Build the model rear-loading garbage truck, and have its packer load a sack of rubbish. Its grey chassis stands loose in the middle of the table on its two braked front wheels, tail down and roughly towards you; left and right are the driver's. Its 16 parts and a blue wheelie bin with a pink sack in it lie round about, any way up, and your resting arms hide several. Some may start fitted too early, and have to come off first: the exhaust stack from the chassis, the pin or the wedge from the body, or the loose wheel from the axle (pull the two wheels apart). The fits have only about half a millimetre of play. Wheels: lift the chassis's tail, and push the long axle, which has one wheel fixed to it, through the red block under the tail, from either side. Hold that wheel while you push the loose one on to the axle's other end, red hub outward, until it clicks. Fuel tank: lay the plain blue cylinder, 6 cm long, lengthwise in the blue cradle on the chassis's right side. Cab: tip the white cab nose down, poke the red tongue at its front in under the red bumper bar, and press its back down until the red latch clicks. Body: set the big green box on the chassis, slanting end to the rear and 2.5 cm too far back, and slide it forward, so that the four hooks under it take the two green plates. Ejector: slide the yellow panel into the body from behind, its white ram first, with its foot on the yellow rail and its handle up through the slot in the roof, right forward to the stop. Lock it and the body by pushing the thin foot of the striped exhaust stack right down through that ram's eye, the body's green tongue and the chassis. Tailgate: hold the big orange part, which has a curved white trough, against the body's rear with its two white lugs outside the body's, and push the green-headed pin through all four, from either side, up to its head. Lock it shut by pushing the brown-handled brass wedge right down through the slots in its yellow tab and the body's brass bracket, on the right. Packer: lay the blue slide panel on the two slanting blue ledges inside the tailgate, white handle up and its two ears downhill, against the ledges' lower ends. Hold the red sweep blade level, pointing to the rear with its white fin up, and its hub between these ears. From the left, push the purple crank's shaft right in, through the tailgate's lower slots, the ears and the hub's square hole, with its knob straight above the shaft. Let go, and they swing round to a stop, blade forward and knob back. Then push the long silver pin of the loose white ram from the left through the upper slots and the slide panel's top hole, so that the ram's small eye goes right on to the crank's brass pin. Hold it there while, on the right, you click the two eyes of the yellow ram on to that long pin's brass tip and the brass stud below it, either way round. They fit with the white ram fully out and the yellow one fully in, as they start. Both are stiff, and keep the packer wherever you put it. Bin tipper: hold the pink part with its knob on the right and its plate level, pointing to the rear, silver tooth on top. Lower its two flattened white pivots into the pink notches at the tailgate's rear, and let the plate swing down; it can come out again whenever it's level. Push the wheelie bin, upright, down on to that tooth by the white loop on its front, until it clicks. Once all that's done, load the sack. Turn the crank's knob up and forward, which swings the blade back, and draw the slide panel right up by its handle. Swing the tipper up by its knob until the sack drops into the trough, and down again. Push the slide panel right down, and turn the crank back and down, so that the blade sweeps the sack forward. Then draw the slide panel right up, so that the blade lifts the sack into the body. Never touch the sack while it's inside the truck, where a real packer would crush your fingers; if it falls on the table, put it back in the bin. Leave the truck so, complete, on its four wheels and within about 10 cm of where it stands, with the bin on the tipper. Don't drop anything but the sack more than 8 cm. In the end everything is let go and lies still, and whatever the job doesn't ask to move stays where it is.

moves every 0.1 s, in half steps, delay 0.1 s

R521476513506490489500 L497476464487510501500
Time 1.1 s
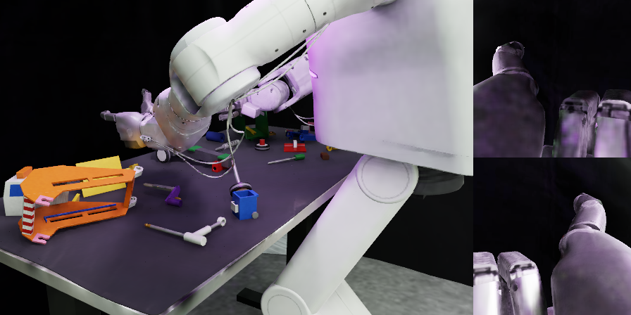C516 R469546575409496459537449423094e593499580 L430546527486481597415552498095e489511414

R541450523513482479500 L495454430473520503500
R547436538516482477500 L482444410467520506500
R549440533515480476500 L488444413469522503500
R535458526510486483500 L490462439479514503500
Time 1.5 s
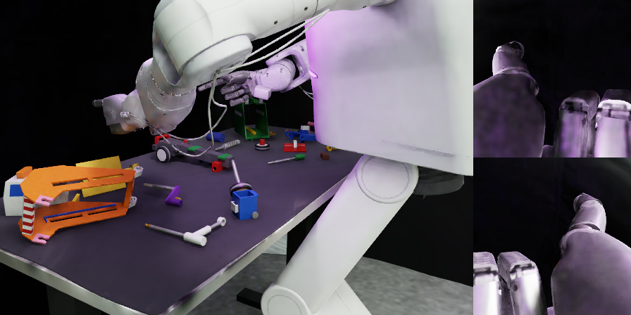C516 R479535580417517446540450423094e601488585 L429536511503503600414550501095e487500401

R519476518505492491500 L492480462488508503500
R515486509503494492500 L499488474489508500500
R515484509506494493500 L498486475491506500500
R515484509506494493500 L498486475492506501500
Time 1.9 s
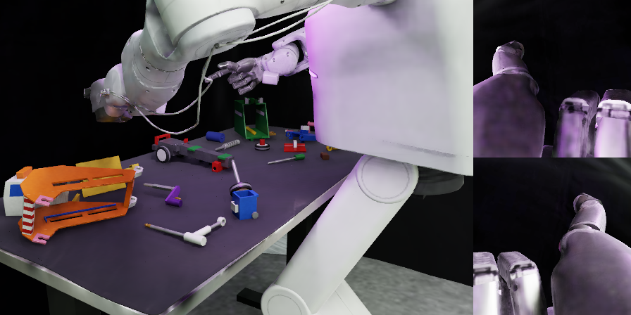C516 R483531582422524443540450423094e606482587 L428532504508511599413550502095e488492392

R515486509503494492500 L498488475490506502500
R512488508504494494500 L497488479492506501500
R512488508504494494500 L497490477492506501500
R515488509503494492500 L498492475489508500500
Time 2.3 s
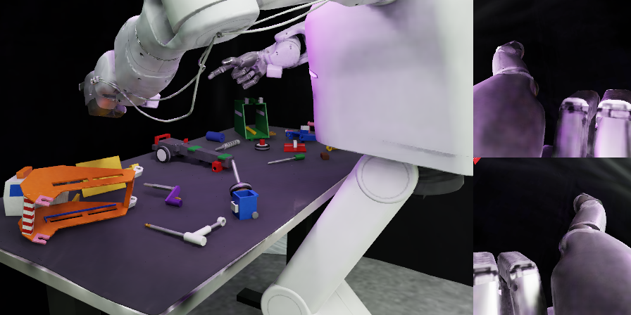C516 R485529584426530440541450424094e609479587 L428530499513518598413549502095e489489389

R516488511506494493500 L497490473489508500500
R516488511506492493500 L497490473492506501500
R515488509505492491500 L497490473492506501500
R516488511505494491500 L498490475489508500500
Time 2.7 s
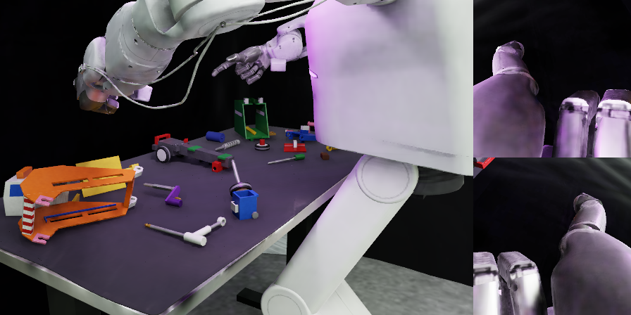C516 R489527586431537437542450424094e611476588 L427528493518525595413549504095e491486385

R511492506502496495500 L498494481492506501500
R511494506502496495500 L498494481494504501500
R515494509504494494500 L498494477491506500500
R516492511506492493500 L497494473489508500500
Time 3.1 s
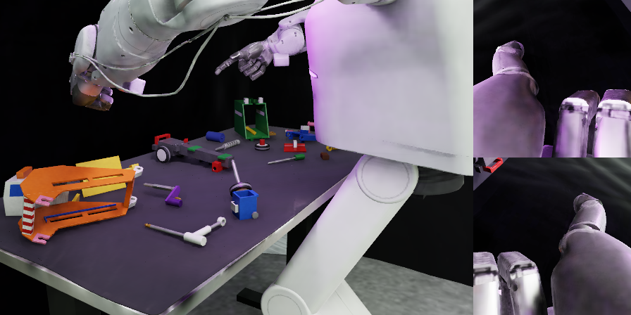C516 R492525588435541436543450425094e613474588 L427527489522531592413549505095e492484383

R516492511505492491500 L496494471490508502500
R516490511505494491500 L496494471490508502500
R516492511505494491500 L497494473489506500500
R509494505503496497500 L497496484494504501500
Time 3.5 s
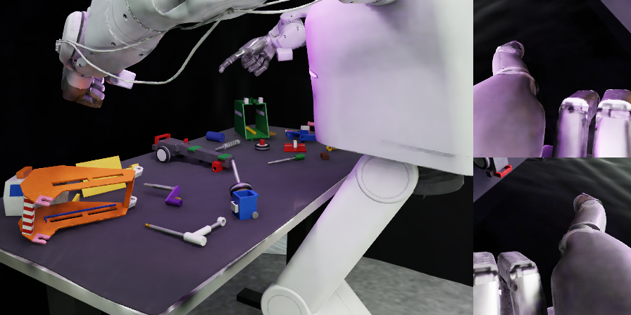C516 R495524590442548434543449425094e614473588 L426526483527538588413549506095e493482381

R509496505503496497500 L497496484494504501500
R515496509505494491500 L498496477492506501500
R517494510505494491500 L496496471490508502500
R516492511506492493500 L496496471489508500500
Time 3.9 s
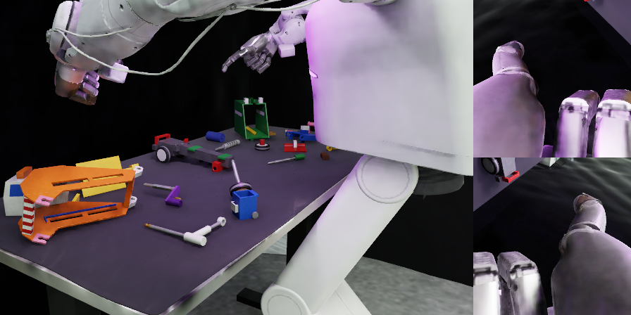C516 R498523591447552433544450426094e615471587 L426525478531543585413549507095e494481380

R516494511505492491500 L497494473489508500500
R516494511505494491500 L497496473490508502500
R517494510505494491500 L497496473490506502500
R517494510505492491500 L499496472489506500500
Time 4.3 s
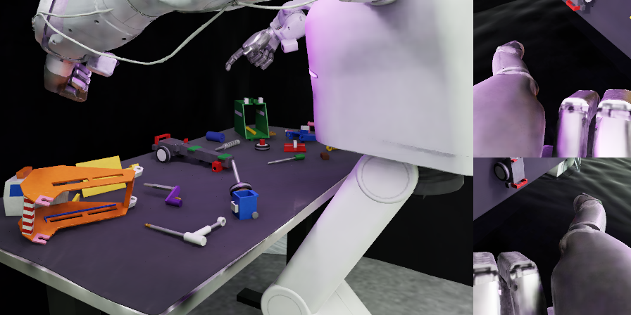C516 R501522593454558433544449426094e616470587 L425524472535550579413549508095e495480379

R516496511505492491500 L499496472489508500500
R515496509505494491500 L497496473490508502500
R515494509504494494500 L497496473490508502500
R516494511504492494500 L497496473489508500500
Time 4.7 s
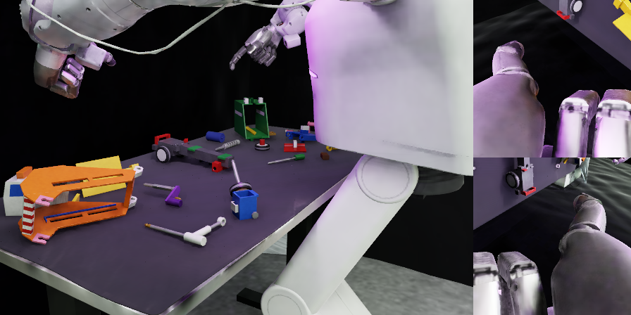C516 R504522595461562433545449427094e616469587 L425524467539556573413549509095e495480378

R517494510505492491500 L497496473489508500500
R515494509505494491500 L497496473490506502500
R515496509505494491500 L497496473490506502500
R517496508505492491500 L496496471489508500500
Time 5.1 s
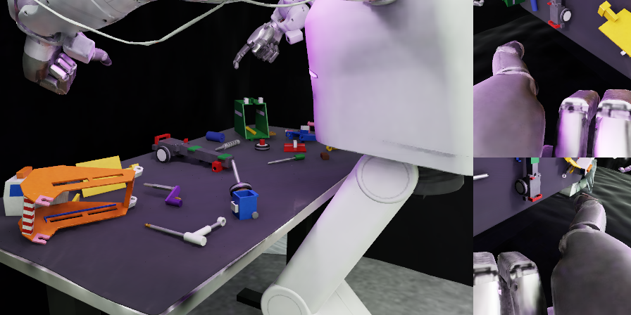C516 R508521597469567433546449427094e616467587 L424523461542562566413549510095e495479378

R515494509505492491500e495482498 L497496473489508500500
R515494509505492491500e495480498 L498496475489508500500
R515490509506492493500 L498496475490508502500
R515494509506494493500 L498496475490508502500
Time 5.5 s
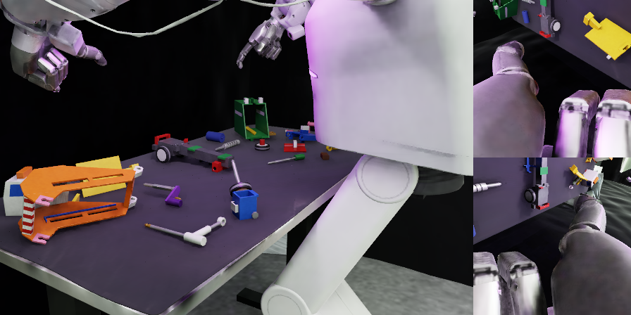C516 R512520599478572434547449428094e615465587 L424522455546568558413549511095e495478378

R515496509503494492500 L497496473489508500500
R516496511505492491500 L497496473491508500500
R515494509505492491500 L498496475492508501500
R515494509505492491500 L498496475490508502500
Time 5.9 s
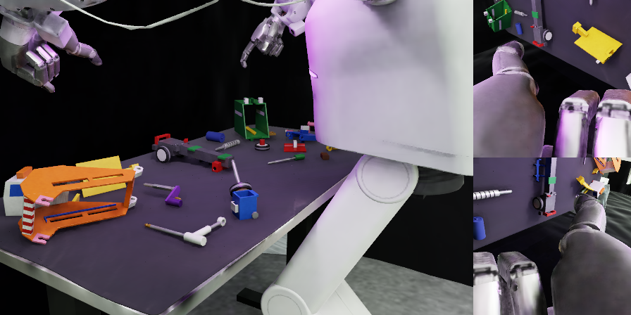C516 R515519601486575436547448429094e614464587 L423522448549572550414549513095e495478379

R517496508505492491500 L498496475489508500500
R517494508504494494500 L497496473489506500500
R515494509506494493500e494480496 L497496473489506500500
R515496509505492491500e492476497 L498496475490508502500
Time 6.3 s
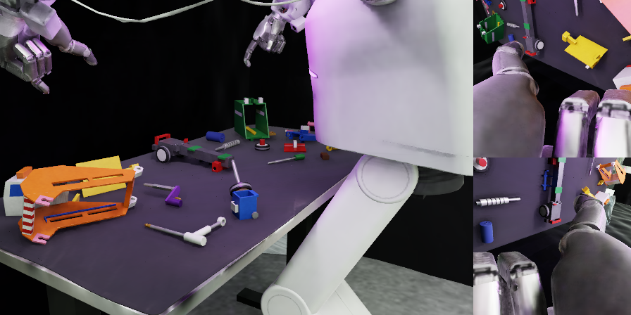C516 R519518603493578438547448429094e614462587 L423521442551576541414550513095e494477379

R512492508504492494500 L499496478492508501500
R512494508504494494500 L500496480493506499500
R510496507504496494500 L497494484494504501500
R509496505502496495500 L495492485495504502500
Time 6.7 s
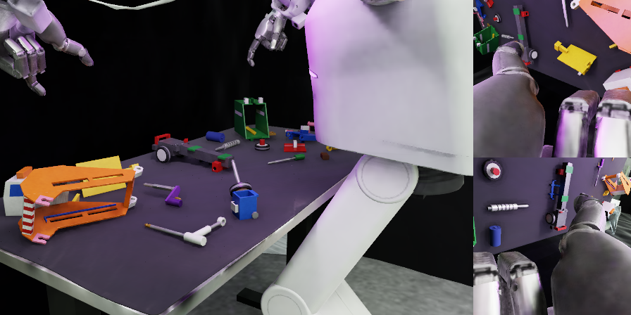C516 R521517605500580440548447430094e612459586 L422521438552578534415551514095e493473380

R509496505502496495500 L498496486494506501500
R508496503503496497500e494482496 L499496487494504501500
R508498503503496497500e494480496 L497494488496504502500
R503494503 L497496488496504502500
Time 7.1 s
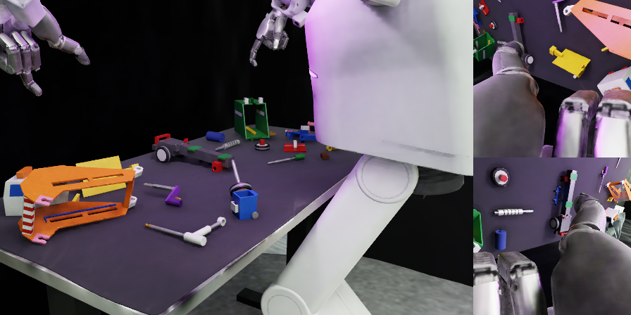C516 R523517606504581442548447430094e612457586 L422520435553580529415551515095e493470381

R505498502501496497500 L498498490
R506498504501496497500 L500498491496502500500
R505498502501498497500 L500498491
R505498502501498497500 L498496495496504502500
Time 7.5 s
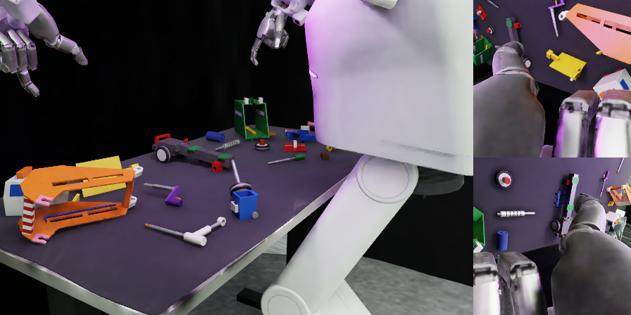C516 R524516607507581442548447431094e611456586 L422520433553581526415551515095e493468381

R503498503501498497500e491480495 L499500494
R503498501501498497500e491478495 L499498494
R501494502 L499498494497502499500
R503498503501498497500 L499500494
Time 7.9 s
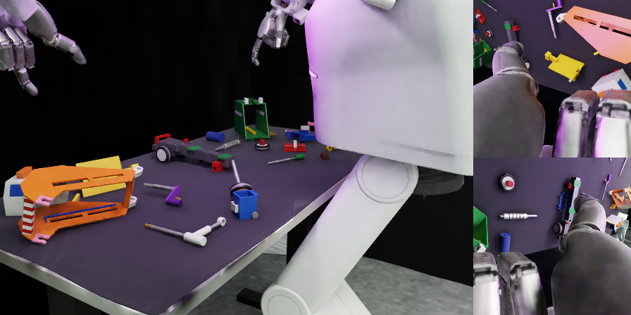C516 R525516607509582443548446431094e610454585 L422520431553581524415551515095e493467382

R505498502 L499498494496502502500
R504498500501498497500 L499500492
R504498500e493482494 L499498494498502501500
R503498501502498499500e492478492 L499498494496502500500e499480507
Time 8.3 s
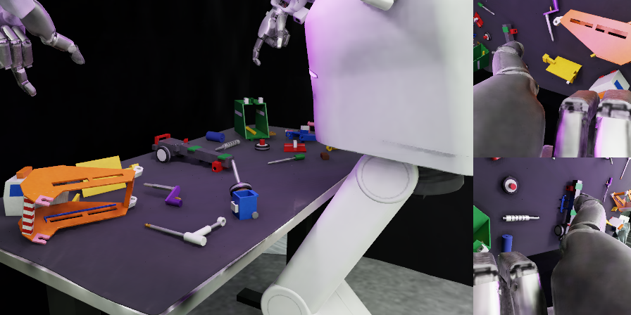C516 R526516608511582444548446431094e610453585 L422520430553582522415551515095e493465382

R501494502504496498500 L499498494e497476508
R503498501 L498496496
hold
hold
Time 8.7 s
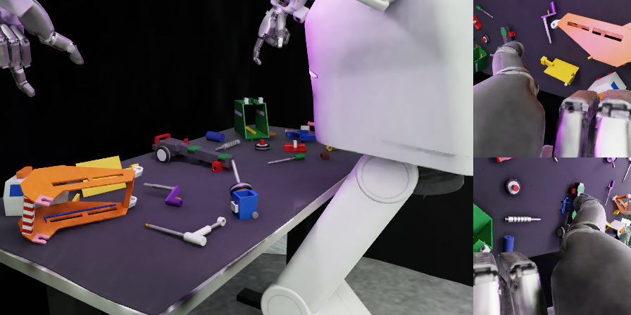C516 R527516608513583445549447431094e609451584 L422520429553582520415551515095e493463383

hold
hold
R498504490498498501460
R493508479496498502460
R491510475497498503461
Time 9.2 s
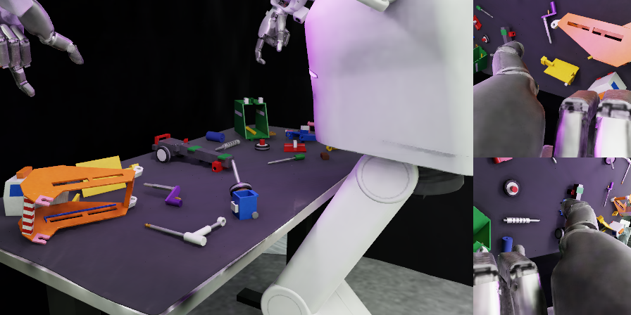C516 R526517606513582444549446432051e609450584 L422520429553582520415551515095e493463383

R491510475499496503479
R491510475497496503492e496488495
R491510475497496503500e493484494
R491508475
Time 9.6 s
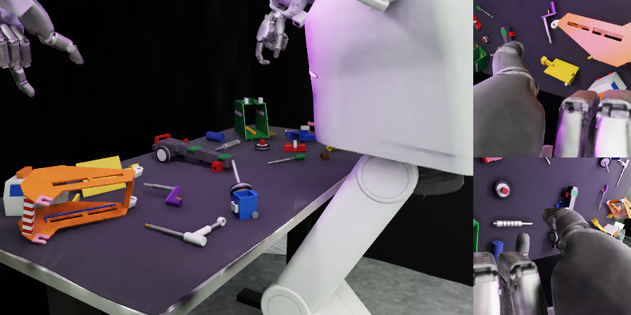C516 R525519600513581443553446434029e609450584 L422520429553582520415551515095e493463383

R492508477499496503500
R492508477497496503500
R491510475497496503500
R491510475
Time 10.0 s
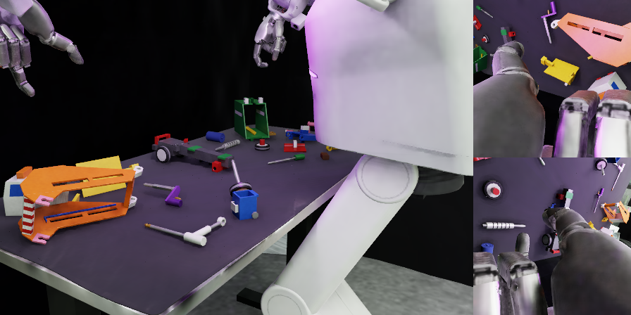C516 R523521595513581443556446437029e608449584 L422520429553582520415551515095e493463383

R491510475497496503500
R491510475497496503500
R491512475498496501500e491490495
R491510475497496503500e489490496
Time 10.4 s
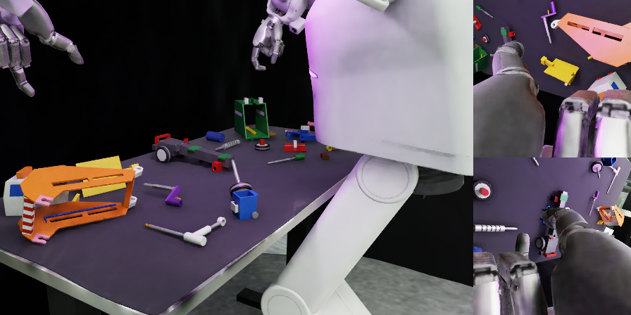C516 R521524590514580442558446439029e608449584 L422520429553582520415551515095e493463383

R492508477
R492510477499496503500
R491510475496496502500
R493510475496496502500
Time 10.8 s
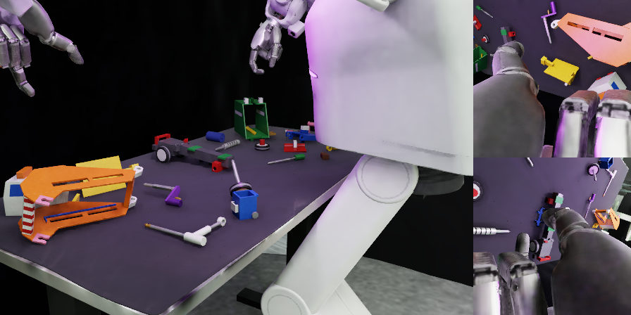C516 R520525585514579441561446442029e606449583 L422520429553582520415551515095e493463383

R493510475497496503500
R491510475
R491510475499496503500
R490510474497496503500
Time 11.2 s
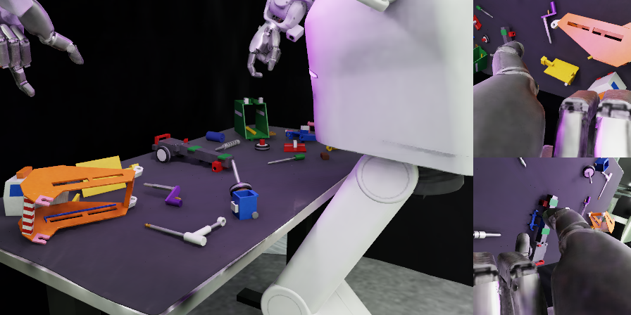C516 R518528580514579440563446445029e605449583 L422520429553582520415551515095e493463383

R492510477497496503500
R492510477
R491510475499496503500
R490510474497496503500
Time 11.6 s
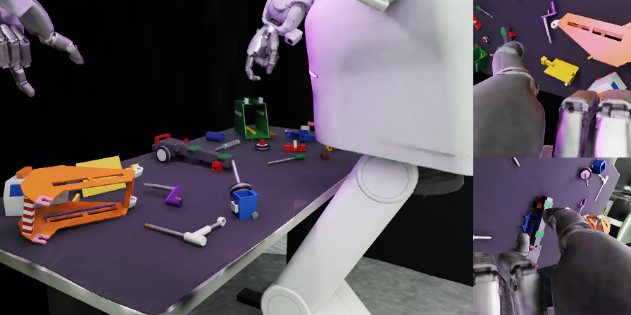C516 R517530575514578439566447447029e604450584 L422520429553582520415551515095e493463383

R491510475497496503500
R493510475496496502500
R493510475498496501500
R490510474499496503500
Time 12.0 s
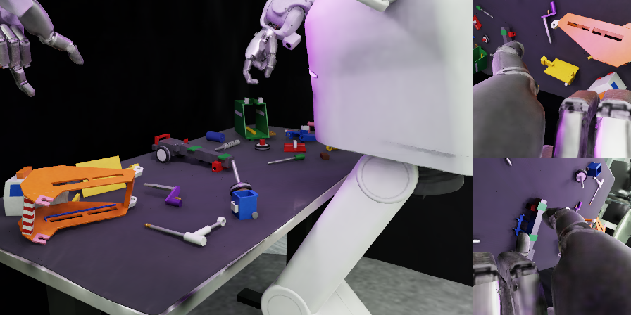C516 R515532569515577438568447450029e602450584 L422520429553582520415551515095e493463383

R491510475497496503500
R492510477
R491510475499496503500
R490510474497496503500
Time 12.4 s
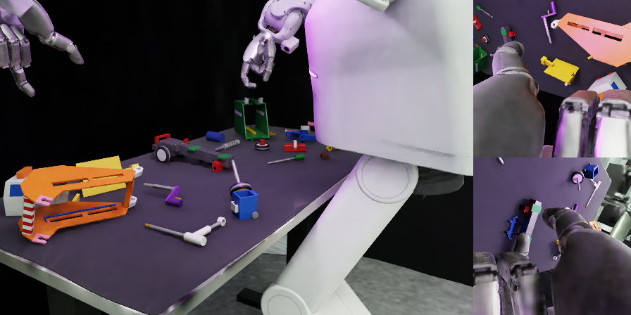C516 R513534564515576437571447453029e600451584 L422520429553582520415551515095e493463383

R493510475497496503500
R493510475497496503500
R491510475497496503500
R491512475498496501500
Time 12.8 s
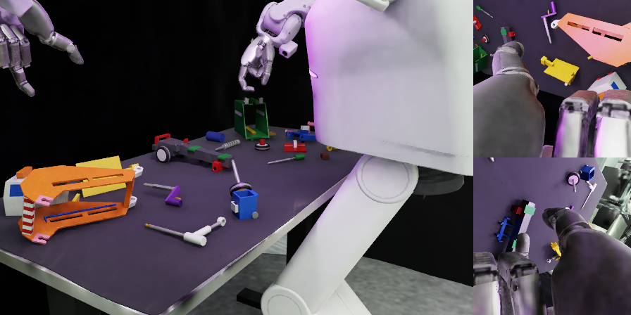C516 R512536559515575436573448456029e598452584 L422520429553582520415551515095e493463383

R492510477498496501500
R491510475497496503500
R492510473
R493510475499496503500
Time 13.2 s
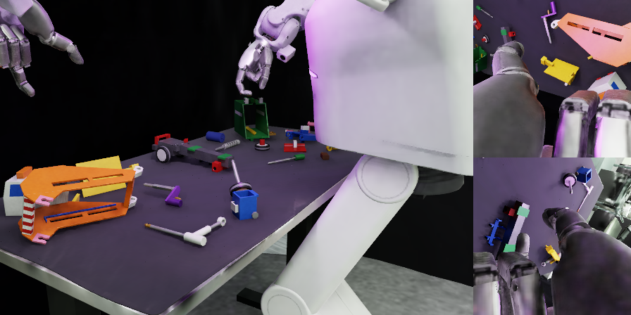C516 R510538554516575435575448459029e595453583 L422520429553582520415551515095e493463383

R491510475497496503500
R490512474497496503500
R492510473496496502500
R493510475496496502500
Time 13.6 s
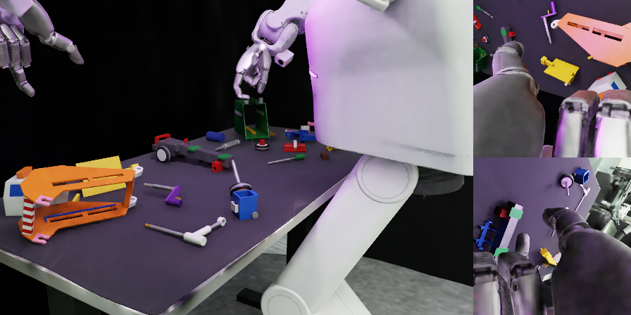C516 R509541548517574434577449462029e592454583 L422520429553582520415551515095e493463383

R492510477499496503500
R491510475499496503500
R491510475497496503500
R493510475
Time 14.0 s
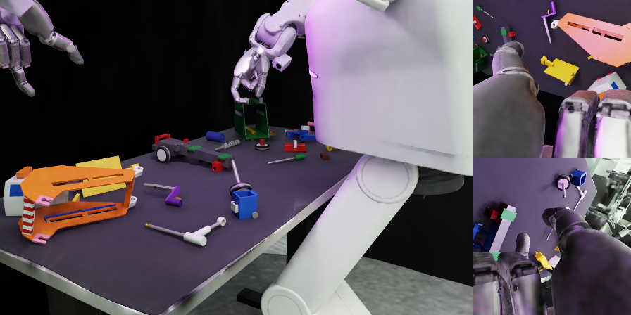C516 R507543543517573434579450465029e589456582 L422520429553582520415551515095e493463383

R493510475499496503500
R490510474497496503500
R490512474497496503500
R493512475496496502500
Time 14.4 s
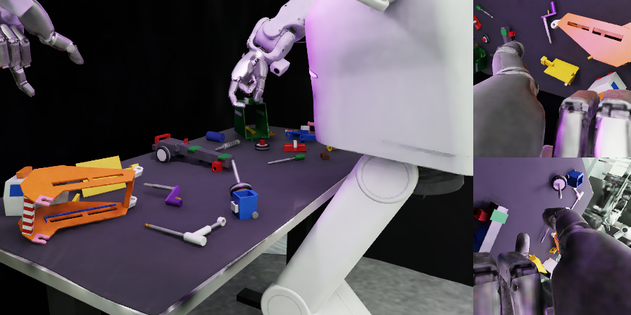C516 R506545538517572433581451468029e586457582 L422520429553582520415551515095e493463383

R494510476498496501500
R491508475499496503500
R491510475497496503500
R491510475497496503500
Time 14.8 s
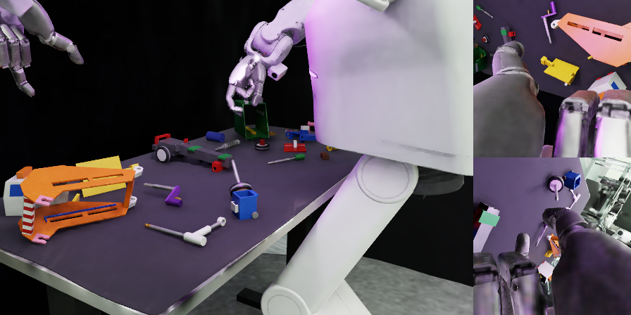C516 R504547533518571432583452472029e582459581 L422520429553582520415551515095e493463383

R491510475497496503500
R490510474
R492512473499496503500
R493510475497496503500
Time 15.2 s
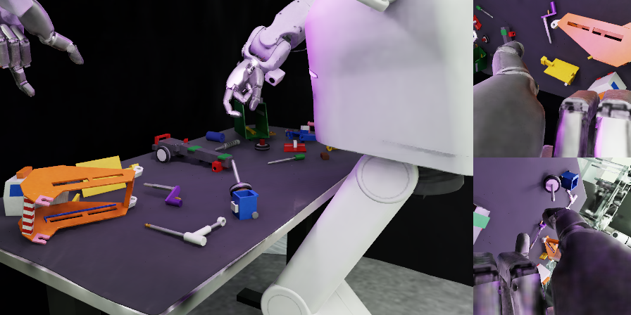C516 R503549528519571432584453474029e580461580 L422520429553582520415551515095e493463383

R492510477497496503500
R492510477
R491510475498496501500
R490510474496496502500
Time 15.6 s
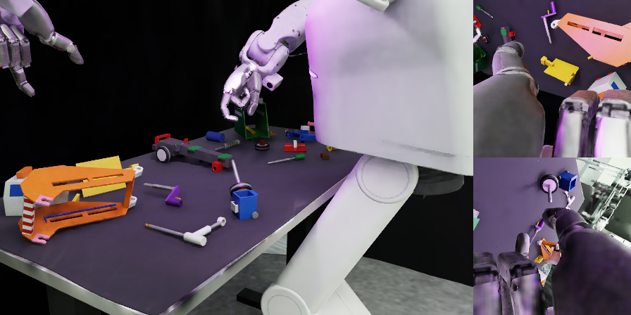C516 R501552523520570431586454478029e576463578 L422520429553582520415551515095e493463383

R492510473497496503500
R493510475497496503500
R491510475497496503500
R490510474499496503500
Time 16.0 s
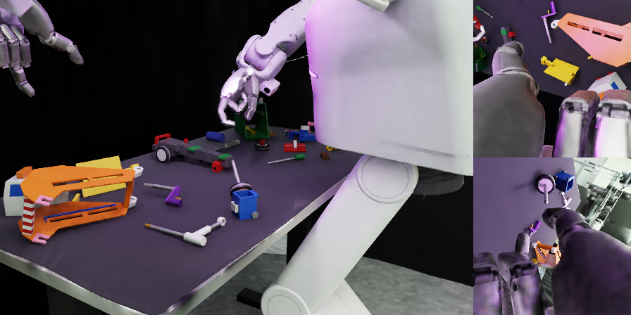C516 R499554517520569430588456481029e572466577 L422520429553582520415551515095e493463383

R493510475499496503500
R494510476497496503500
R491510475
R490510474498496501500
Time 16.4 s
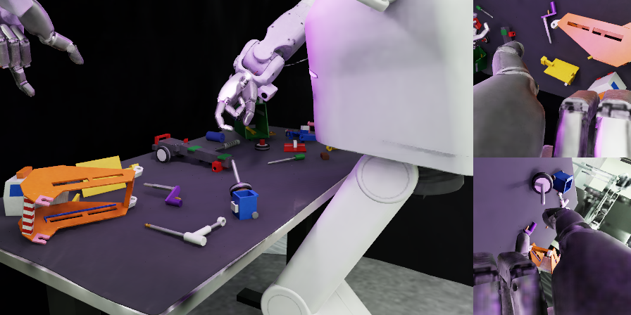C516 R498556512521568430589457484029e569468575 L422520429553582520415551515095e493463383

R490510474497496503500
R492510473497496503500
R493512475497496503500
R493510475497496503500
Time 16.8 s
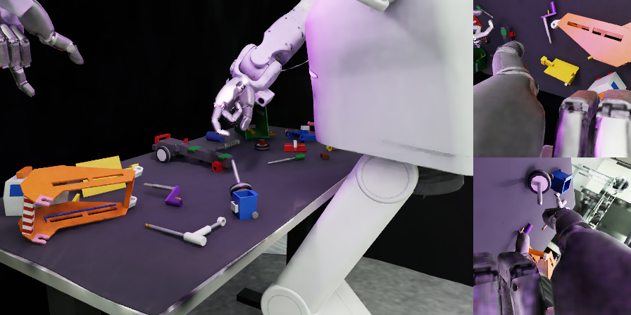C516 R496558507521567429590459488029e566471573 L422520429553582520415551515095e493463383

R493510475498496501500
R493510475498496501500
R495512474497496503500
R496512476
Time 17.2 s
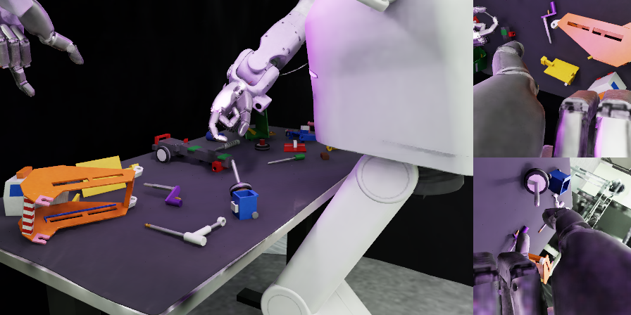C516 R495561502523567429591460491029e563474570 L422520429553582520415551515095e493463383

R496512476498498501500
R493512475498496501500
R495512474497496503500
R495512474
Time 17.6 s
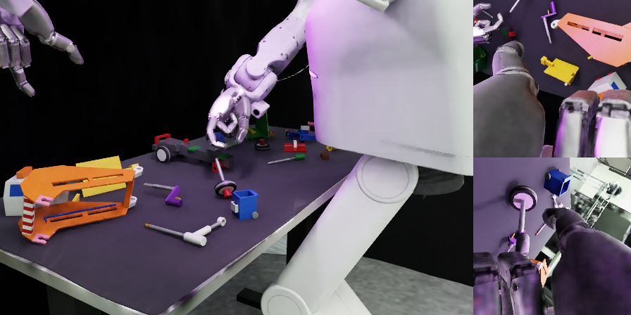C516 R494563496523566428592461494029e560477567 L422520429553582520415551515095e493463383

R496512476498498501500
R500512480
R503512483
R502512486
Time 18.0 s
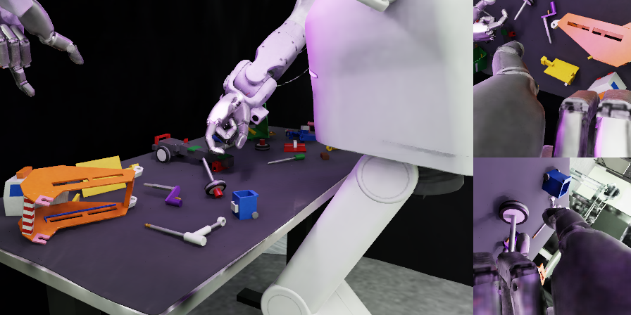C516 R494566492524565428592461495029e558479565 L422520429553582520415551515095e493463383

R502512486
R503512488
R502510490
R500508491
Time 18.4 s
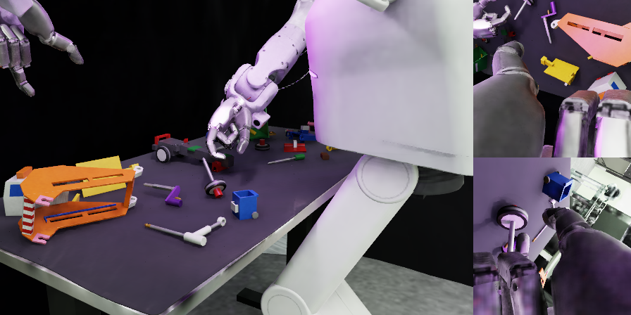C516 R495568490524565428592461495029e557481564 L422520429553582520415551515095e493463383

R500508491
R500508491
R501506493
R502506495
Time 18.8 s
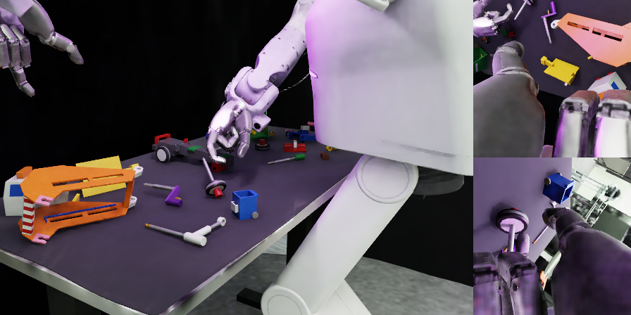C516 R495569488524565428592461495029e557482563 L422520429553582520415551515095e493463383

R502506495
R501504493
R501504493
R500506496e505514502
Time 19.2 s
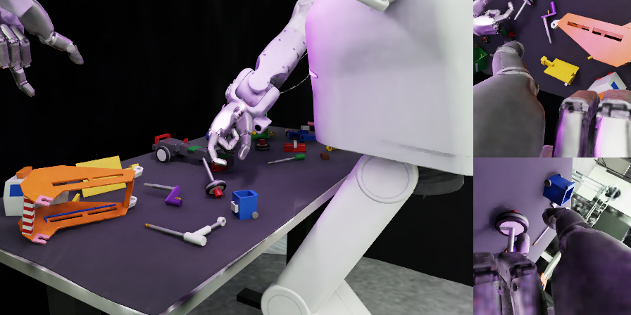C516 R495570487524565428592461495029e556483563 L422520429553582520415551515095e493463383

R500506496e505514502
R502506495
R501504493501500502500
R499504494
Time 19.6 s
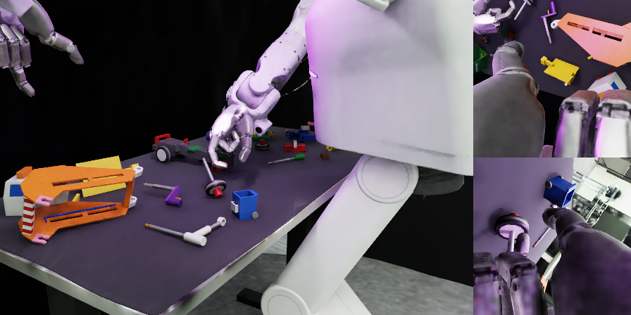C516 R495571486523566428592462495029e557485563 L422520429553582520415551515095e493463383

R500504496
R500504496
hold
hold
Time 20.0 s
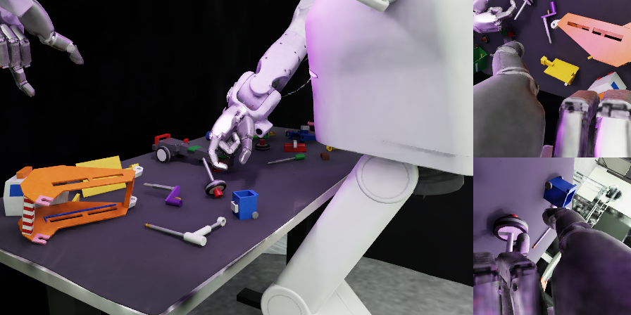C516 R496572485523566428592462495029e557484563 L422520429553582520415551515095e493463383

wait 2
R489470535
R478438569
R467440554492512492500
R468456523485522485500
